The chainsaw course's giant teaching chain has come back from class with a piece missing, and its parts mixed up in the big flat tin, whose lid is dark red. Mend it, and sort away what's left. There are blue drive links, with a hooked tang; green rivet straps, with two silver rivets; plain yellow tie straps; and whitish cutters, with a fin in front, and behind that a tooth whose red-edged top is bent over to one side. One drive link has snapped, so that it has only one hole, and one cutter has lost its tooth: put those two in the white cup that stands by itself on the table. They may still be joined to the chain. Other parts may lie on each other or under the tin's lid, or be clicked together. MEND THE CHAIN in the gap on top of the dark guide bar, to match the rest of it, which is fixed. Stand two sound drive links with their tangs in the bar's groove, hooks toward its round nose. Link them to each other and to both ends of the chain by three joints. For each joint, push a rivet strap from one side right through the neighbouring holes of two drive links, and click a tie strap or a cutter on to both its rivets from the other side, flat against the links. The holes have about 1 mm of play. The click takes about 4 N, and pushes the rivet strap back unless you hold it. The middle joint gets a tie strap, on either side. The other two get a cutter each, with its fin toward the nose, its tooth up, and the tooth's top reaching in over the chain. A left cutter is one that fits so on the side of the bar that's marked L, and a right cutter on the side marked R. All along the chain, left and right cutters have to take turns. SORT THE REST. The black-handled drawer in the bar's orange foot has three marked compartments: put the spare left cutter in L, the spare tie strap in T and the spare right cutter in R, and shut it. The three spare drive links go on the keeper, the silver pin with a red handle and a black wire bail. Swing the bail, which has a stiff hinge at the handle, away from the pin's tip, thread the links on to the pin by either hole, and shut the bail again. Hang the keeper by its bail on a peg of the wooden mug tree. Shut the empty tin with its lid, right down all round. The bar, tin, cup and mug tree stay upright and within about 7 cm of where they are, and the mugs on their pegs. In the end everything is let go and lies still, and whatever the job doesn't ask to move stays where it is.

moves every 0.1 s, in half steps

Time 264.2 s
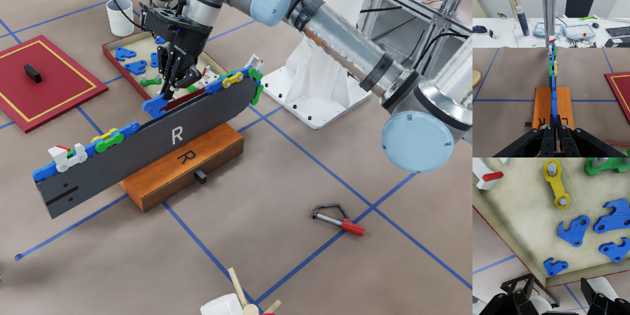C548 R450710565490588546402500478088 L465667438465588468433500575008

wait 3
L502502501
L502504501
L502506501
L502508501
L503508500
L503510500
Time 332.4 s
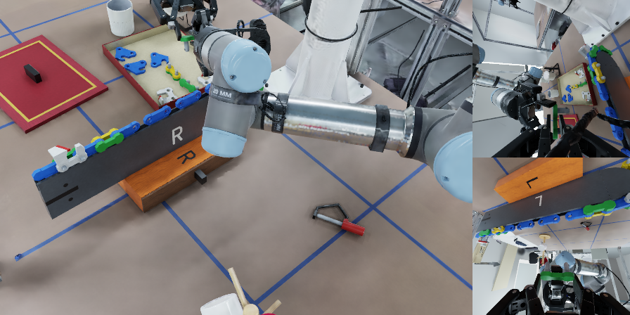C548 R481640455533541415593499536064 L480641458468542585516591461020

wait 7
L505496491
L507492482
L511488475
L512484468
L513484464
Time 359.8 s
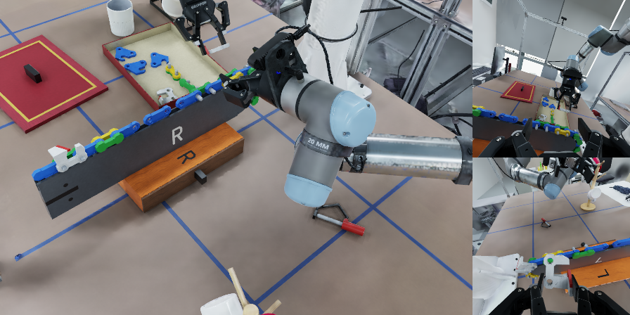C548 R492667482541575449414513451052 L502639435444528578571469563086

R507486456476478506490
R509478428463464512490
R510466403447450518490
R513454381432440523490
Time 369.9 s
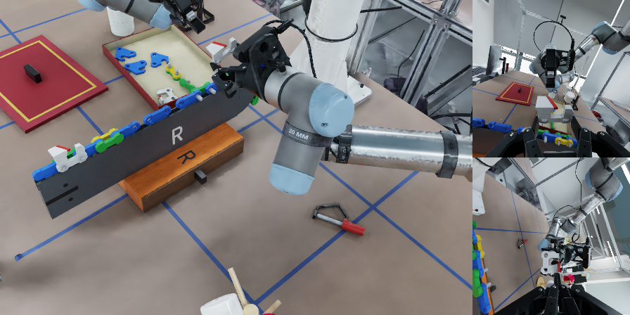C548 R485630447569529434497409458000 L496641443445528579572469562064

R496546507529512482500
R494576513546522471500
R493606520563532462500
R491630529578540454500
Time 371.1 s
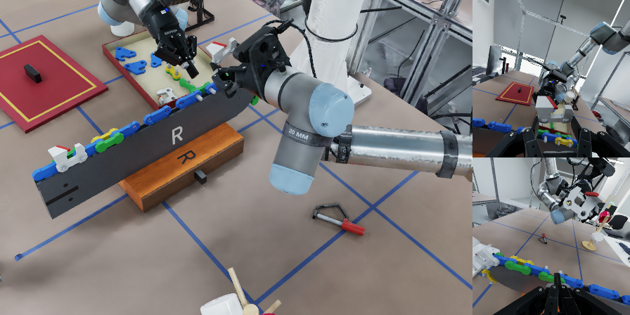C548 R481670460558552437436481425000 L496641443445528579572469562064

R500534516519512490500
R501518508510506495500
R502510504505504497500
R503506503
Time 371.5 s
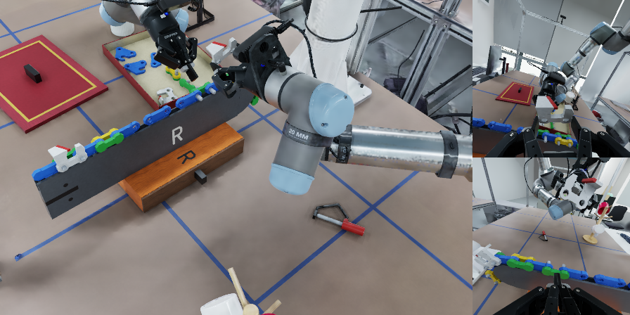C548 R480673461557554438433487427000 L496641443445528579572469562064

R502504501
hold
hold
hold
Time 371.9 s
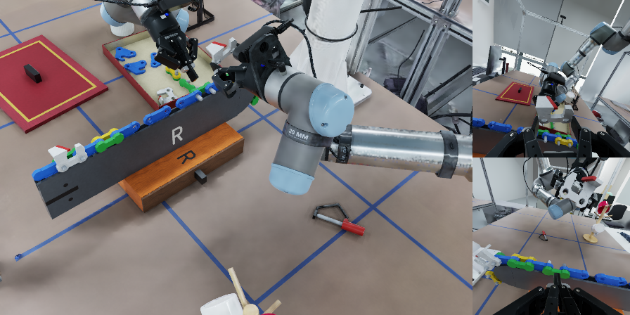C548 R481673462557554438432488428000 L496641443445528579572469562064

hold
R501512498505504497500
R500538500519516490500
R500550500526522485500
R498546499523520486500
R497534500516514490500
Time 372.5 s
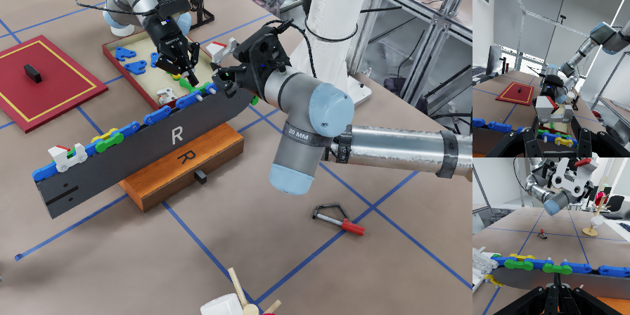C548 R481678462555556438427497432000 L496641443445528579572469562064

R497520500510508495500
R499510502505504497500
R500506500
R499504502
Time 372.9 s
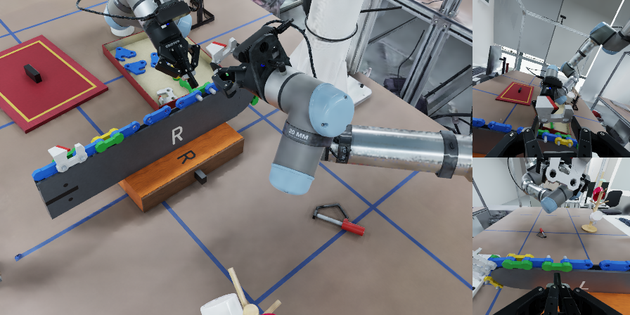C548 R481679462555557439425500434000 L496641443445528579572469562064

hold
hold
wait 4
L499508502497500500490
L489528506490498502490
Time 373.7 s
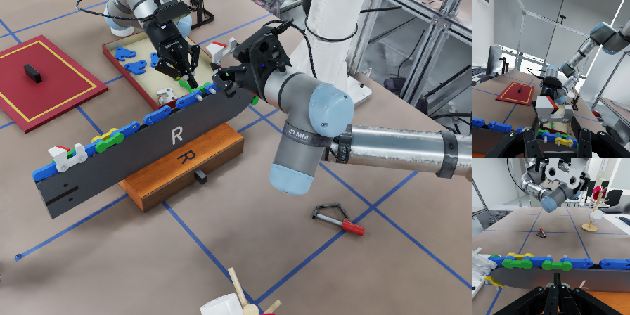C548 R481680462555557439425501434000 L496641443445528579572469562064

L478558513480496504490
L470596519469496505490
L468630525458496506490
L469658529449500503490
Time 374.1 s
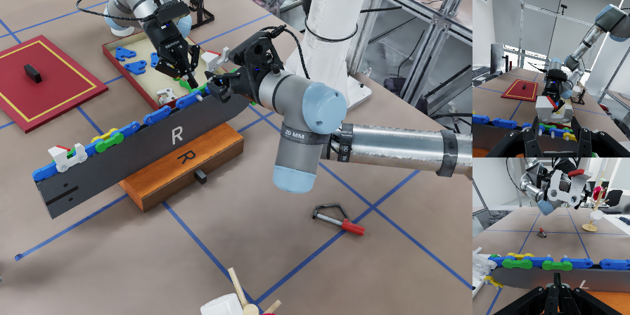C548 R481680462555557439425501434000 L493651445443535574572478566064

L476676527442502503490
L486678525442506500490
L496664520448508499490
L502630515459508499490
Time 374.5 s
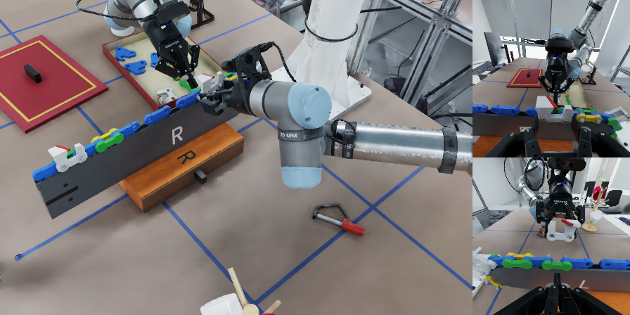C548 R481680462555557439425501434000 L490671448444551565573494568064

L505588510472506499490
L506554505483504498490
L505530504490502499490
L503514503
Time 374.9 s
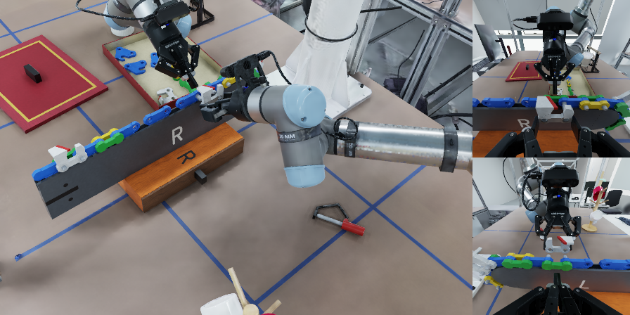C548 R481680462555557439425501434000 L491679449445557561574500567064

L502506501
hold
hold
hold
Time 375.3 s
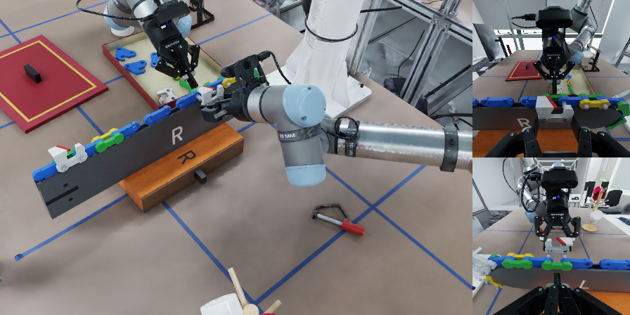C548 R481680462555557439425501434000 L491680449445558561574501567064

hold
R503500497
R504500495
R505500494
R505500494
R505500494
R507502495
R508504494
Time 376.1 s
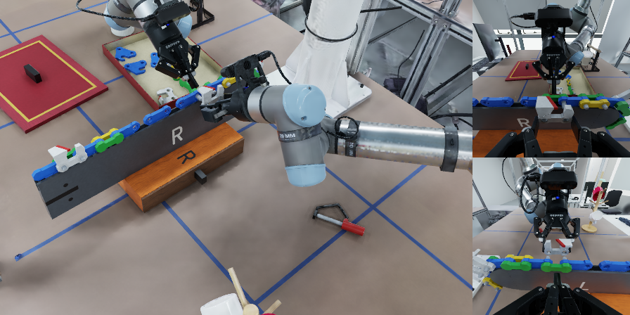C548 R481679461555557439425501434000 L491680449445558561574500567064

R507504495
R508504494
R508504494
R508502494
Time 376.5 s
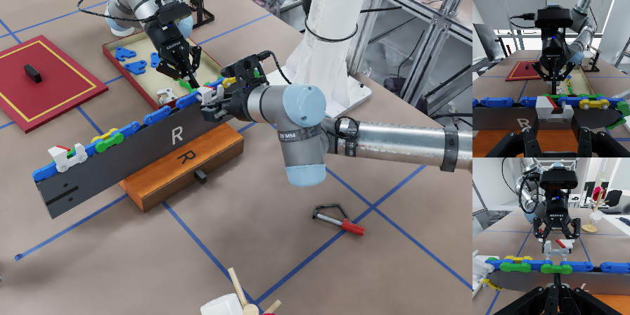C548 R482679460555557439425501434000 L491680449445558561574500567064

R507502495
R507502495
R507502495
R507504495
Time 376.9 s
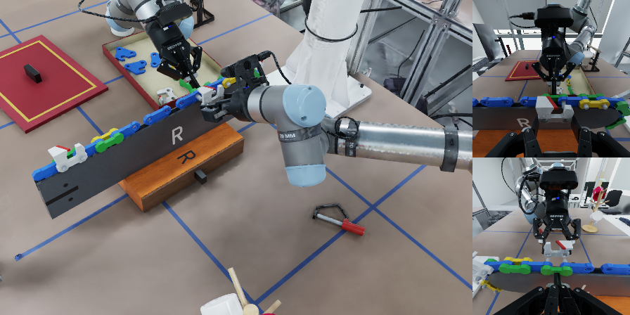C548 R482679460555557439425501434000 L491680449445558561574500567064

R507504495
R504504495
R504504495
R505502497
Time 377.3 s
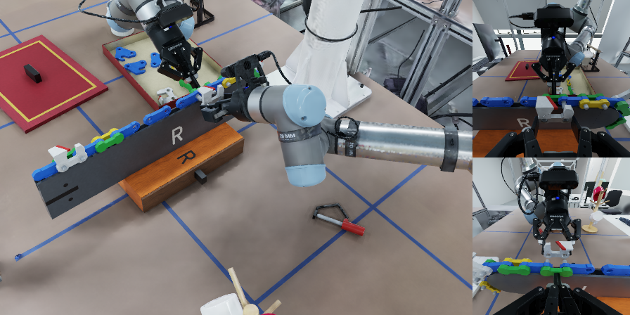C548 R483679459555557439425501434000 L491680449445558561574500567064

R504502498
R504502498
R504502498
R504502498
R503502500
R503502500
R503502500
R503502500 L499500504
R503502500 L496500507503500500490
R503502500 L494500510
R503502500 L494500513
R503502500 L494500516
R503502500 L494500516
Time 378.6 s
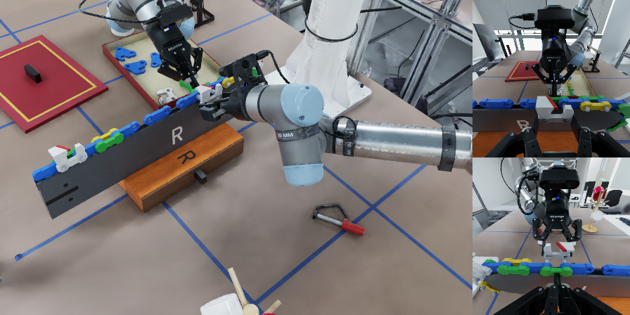C548 R483679459555557439425501434000 L490680450445557561574500567064

R504502498 L494500516
R504502498 L494502513
R504502498 L495502512
R503502500 L496502510
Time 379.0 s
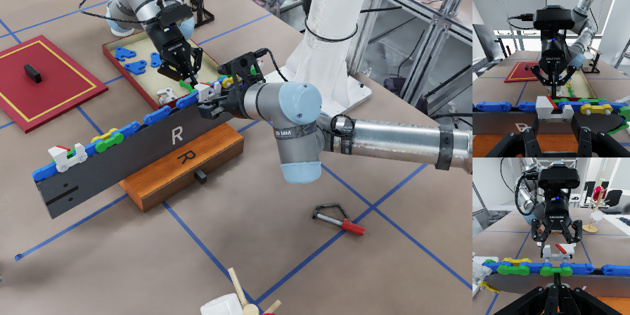C548 R483680459555557439425501434000 L489679451445557561574500567064

R503502500 L496502510
R503502500 L498502509
R503502500 L496502507
R503502500 L496502507
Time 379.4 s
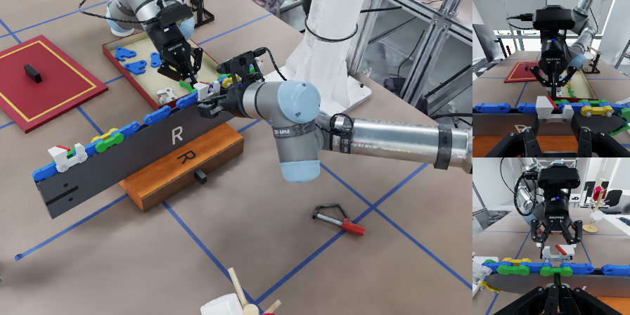C548 R483680459554557439425501434000 L489679452445557561574500567064

R504502498 L496502507
R504500498 L496502507
R504500498 L496502510
R504500498 L495502509
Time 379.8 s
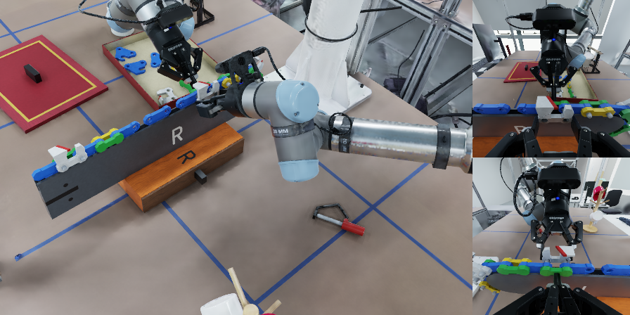C548 R483680459554557439425501434000 L488680452445557561574500567064

R504500498 L495502509
R504500498 L495500509
R503500500 L495500509
R503500500 L495500509
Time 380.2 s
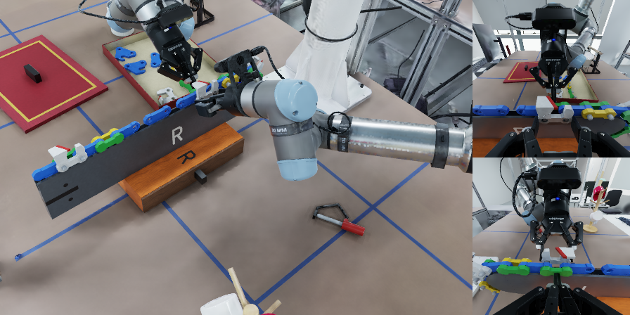C548 R483680459554557439425501434000 L487680453445557561574500567064

R503500500 L495500509
R504500498 L495502509
R504500498 L495502509
R504500498 L496502507
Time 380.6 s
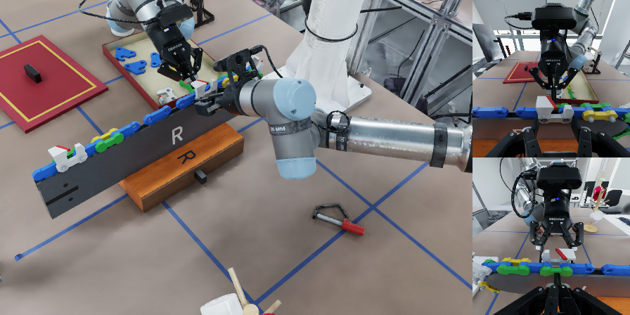C548 R483680459554557439425501434000 L487680454445557561574500567064

R503500500 L496502507
R503500500 L498502509
R503500500 L498502509
R503500500 L499502507
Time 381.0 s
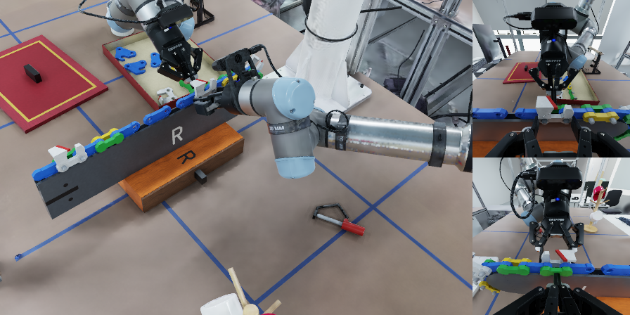C548 R483680459554557439425501434000 L486680454445557561574500567064

R504500498 L498502506
R504500498 L498502506
R504500498 L498502506
R504500498 L498502506
R503500500 L499500507
R503500500 L500500500
R503500500
R504500498
R504500498
R504500498 L500500500500500500514
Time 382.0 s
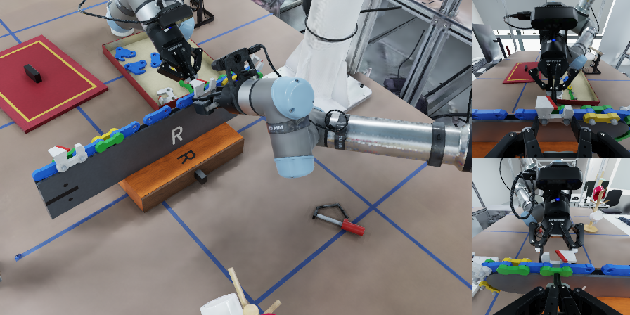C548 R483680459554557439425501434000 L486680455445557561574500567064

R503500500 L500500500500500500508
R503500500 L500500500500500500508
R503500500 L500500500500500500508
R503500500 L500500500500500500507
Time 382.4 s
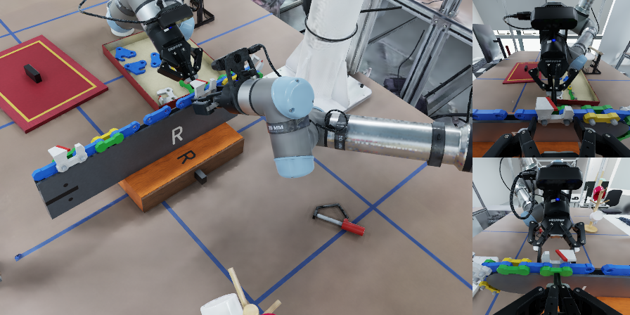C548 R483680459554557439425501434000 L486680455445557561574500567072

R504500498
R504500498
R504500498
R503500500
R503500500
R503500500
R504500498
R504500498
R504500498 L505494494
R506500500 L511488488
R499496504 L516484482
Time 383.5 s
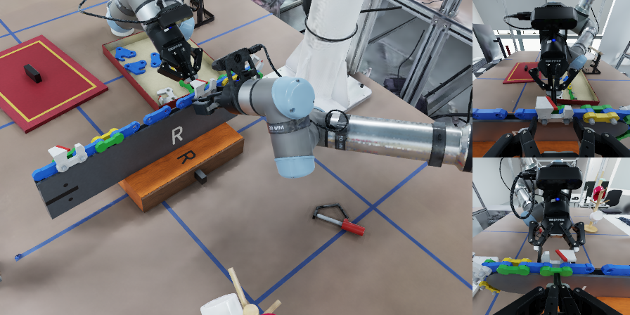C548 R483680459554557439425501434000 L486679454445557561574500567072

R494490510 L520478477
R488484516 L522476474
R483478522 L522476474
R480478523 L517480480
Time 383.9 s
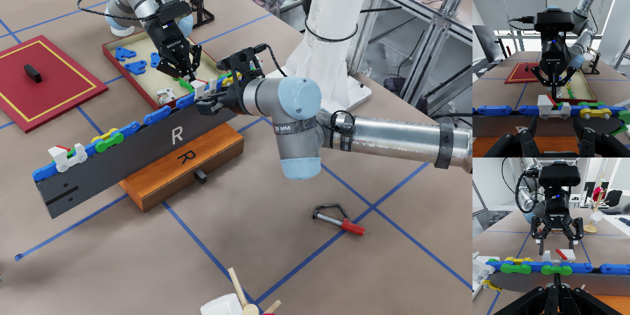C548 R482678460555557439425501434000 L489677451445557561574500567072

R480478523 L512486486
R483480520 L508492491
R486482519 L504494495
R487484518 L503496497
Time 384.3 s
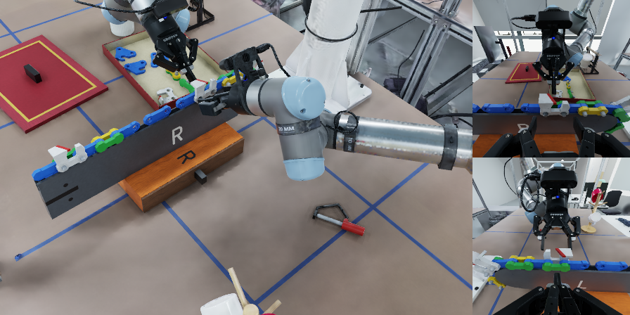C548 R479676463555557439425501434000 L490676450445557561574500567072

R488486516
R488486514
R489488512
R491488511
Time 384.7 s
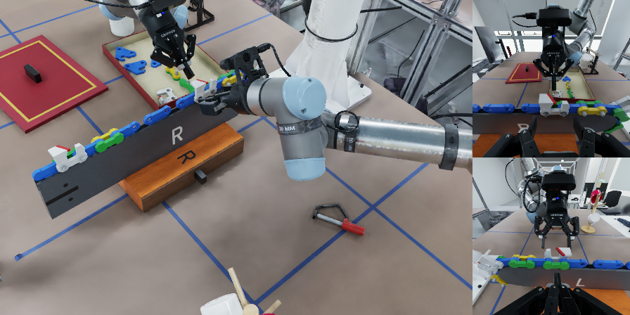C548 R478674465555557439425501434000 L490675450445557561574500567072

R492490509
R493490508
R493492508
R495492506
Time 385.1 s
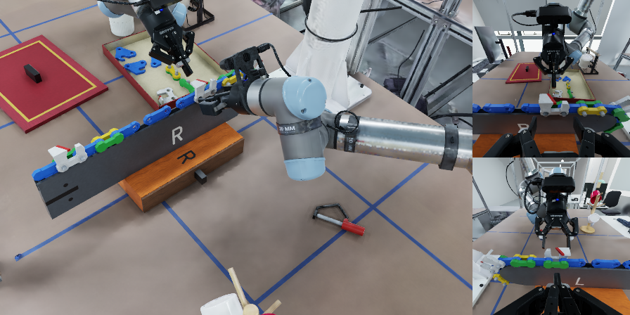C548 R477673465555557439425501434000 L490675450445557561574500567072

R495494506
R495494506
R495494506
R496494507
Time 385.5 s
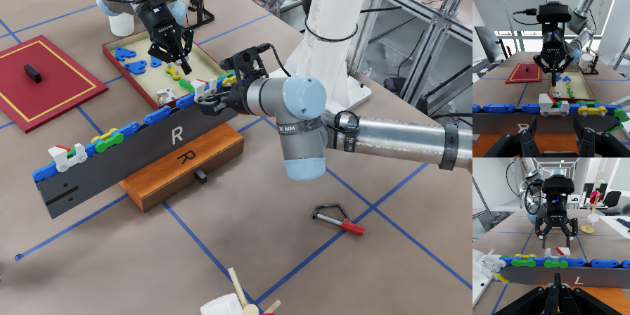C548 R477672466555557439425501434000 L490675450445557561574500567072

R496494507
R498496506
R496496505
R496496505500500500532
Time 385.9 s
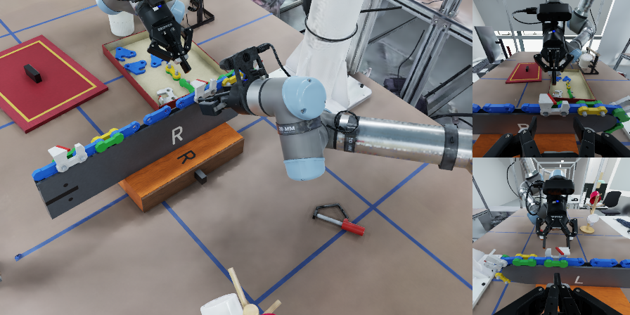C548 R476671467555557439425501434000 L490675450445557561574500567072

R496496505500500500532
R496496505500500500532
R496496505500498500532
R497496503500498500522
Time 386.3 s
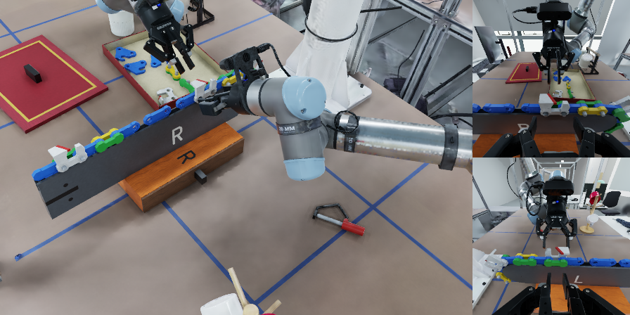C548 R476671467555557439425501434029 L490675450445557561574500567072

R497498503500498500507
hold
hold
hold
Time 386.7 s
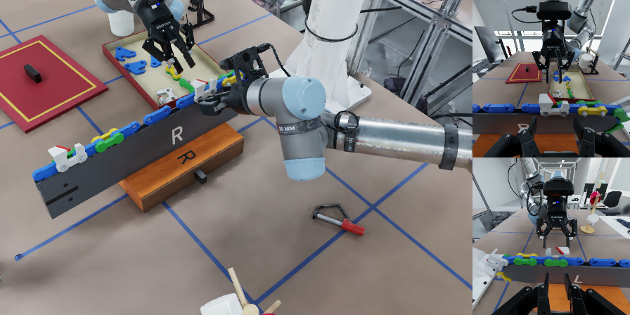C548 R475671468555557439426501433032 L490675450445557561574500567072

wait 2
R503504500502502501500
R507516501505506504500
R513534503509510508500
R522556508512514513500
R525578520520518520500
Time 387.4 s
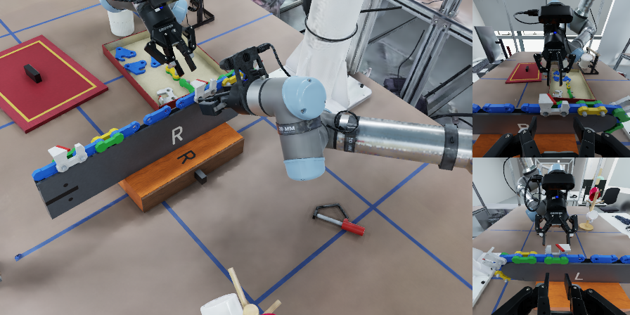C548 R476674468551561439423500436032 L490675450445557561574500567072

R529600533525522529500
R528616553531522538500
R524628576534520546500
R518632601538516554500
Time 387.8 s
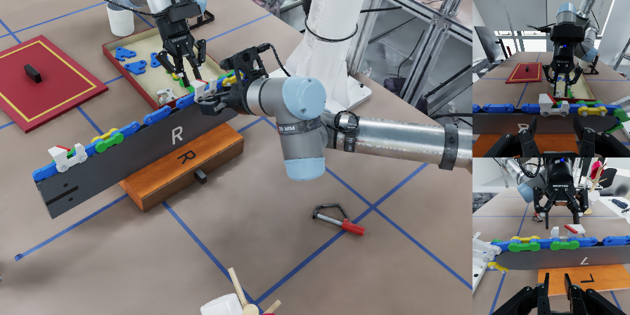C548 R480687473536574443418496443032 L490675450445557561574500567072

R510628625541512562500
R500618646543506567500
R491602659543498569500
R482582667542492571500
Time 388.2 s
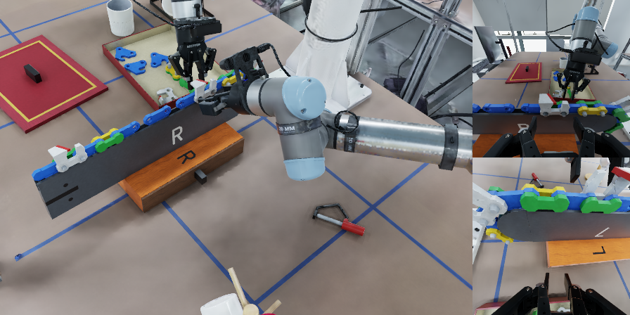C548 R480702489512589456418484444032 L490675450445557561574500567072

R474560663540486570500
R469540654537482564500
R468522637532480557500
R471510613527482548500
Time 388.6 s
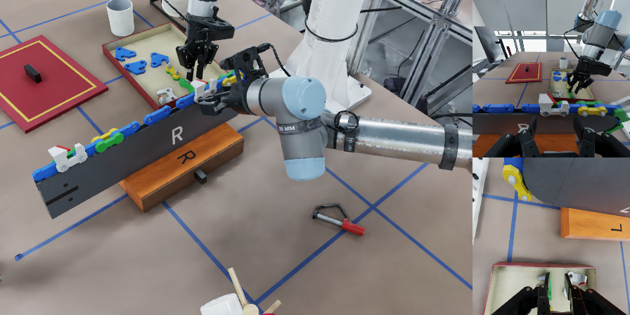C548 R477709507489595471428472436032 L490675450445557561574500567072

R479502582519486536500
R485498553513490522500
R492498530507494514500
R497498516503496505500
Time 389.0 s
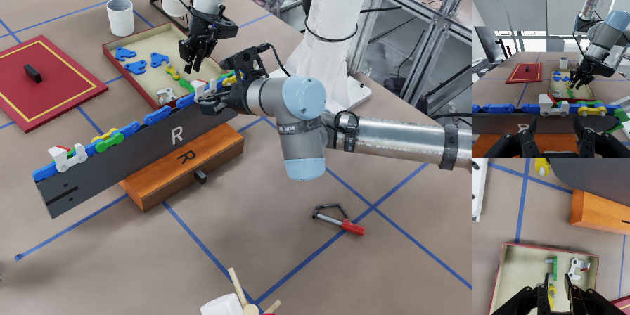C548 R474709515480595476435469431032 L490675450445557561574500567072

R498498509
R500498506
hold
hold
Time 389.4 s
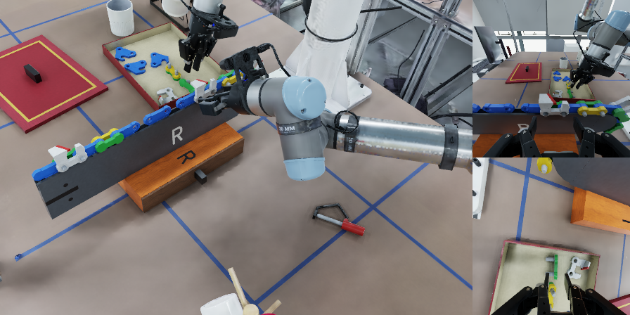C548 R474709515479595477435469430032 L490675450445557561574500567072

hold
hold
hold
hold
R495512496502500501486 L503492497508490494500
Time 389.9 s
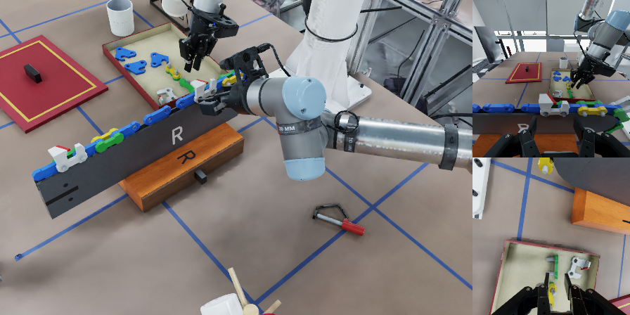C548 R474709516479595477436469430032 L490675450445557561574500567072

R494524492500500503486 L505484494519480487500
R494524492500500503486 L505482494519480487500
R491532489 L507476492526474483500
R489536488500502500494 L509472492530470478500
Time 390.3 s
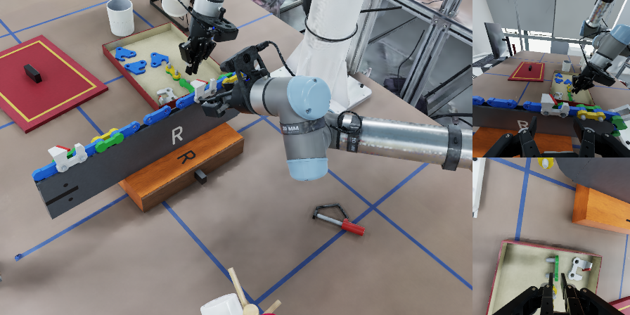C548 R474711515478595477436468430018 L491673449443555561568490572072

R491530489 L507478492524474481500
R491532489 L508474491527470481514
R491534489 L509472489530468478514
R491534489 L511468488534464476514
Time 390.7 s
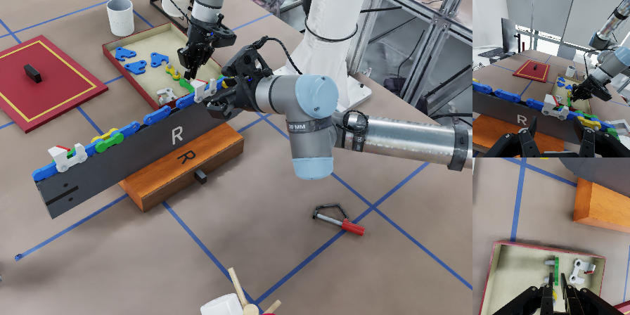C548 R473715514478595477435469431018 L492670448440553560557476578078

R491532489 L512466489538462475514
R491530492 L512464489542460473500
R492526493 L511464488542460473500
R492524493 L511462488545460473500
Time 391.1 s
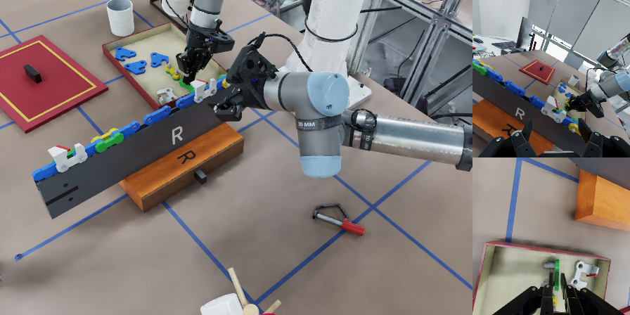C548 R472719513478595477435469431018 L493666447436550558540457581086

R495522493 L512462486545460473500
R495518493 L513462488545460473500
R495516493 L513462488546460474500
R497512495 L513462488546462474500
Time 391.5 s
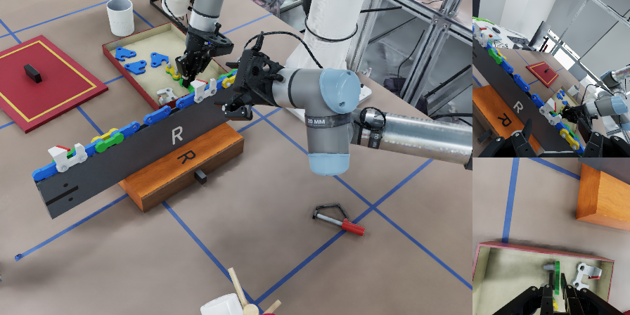C548 R472721513478595477435469431018 L495661445432547556521439576086

R495510496 L513462488546462474500
R497508497 L512462486548462475500
R497508497 L512462486549464474500
R497506497 L512462486549464474500
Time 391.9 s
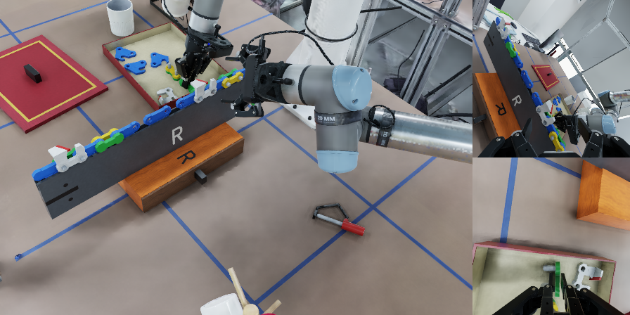C548 R471722512478595477435469431018 L496657443428543554502423564086

R497504497 L512462489551464475500
R497502497500500500482 L509472492537474482500
R500502497500500500482 L507480495526482488500
R500502497500500500482 L503490497514490493500
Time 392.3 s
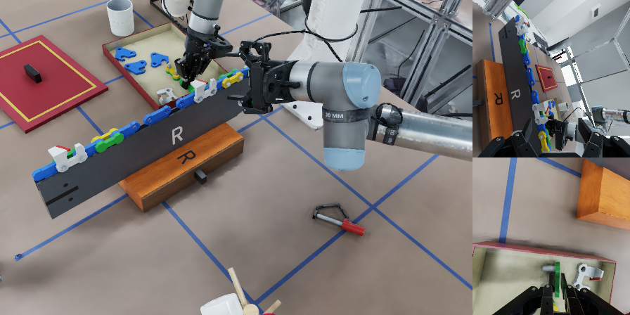C548 R471722512478595477435469431014 L497653442425540552489414550086

L501494498508494497500
R498500499500500500491
R500500500500500500492
R499500502500500500492
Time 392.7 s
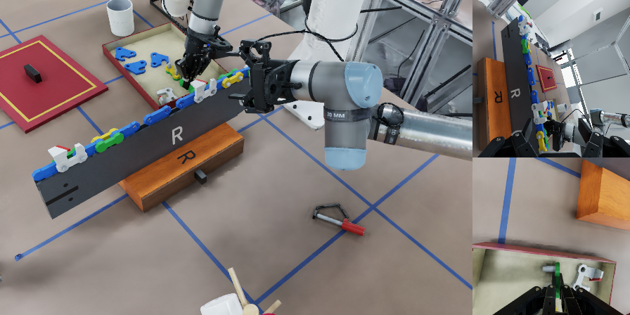C548 R471722512479595477435469431008 L497653442425540552487413548086

hold
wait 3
R503486505 L503492497511494494500
R506472508 L507482492523486488500
R509460511 L509474489536478483500
